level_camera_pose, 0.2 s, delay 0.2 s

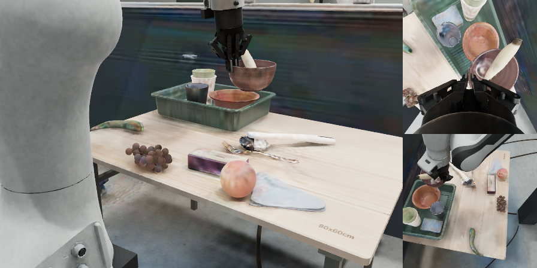R 87 174 1031, 11 99 7, 90 -13 41, 7. Camera 363, 0 35 94, 100 0 0
R522544508511599507590487541007

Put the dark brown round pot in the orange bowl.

R519547520510599508577487563000
